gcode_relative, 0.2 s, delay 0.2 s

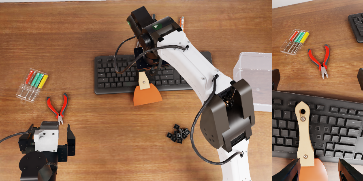R 420 -33 112, 18 -1 -98, 14 -99 3, 47. L 214 263 135, 90 9 -43, 1 -98 -18, 94. Camera 27 35 897, 36 -2 -93, -3 -100 1

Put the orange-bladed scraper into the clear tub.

T1 G91 G1 X4.0 Y4.2 Z-4.0 A-0.1 B1.0 C0.1 S45.6
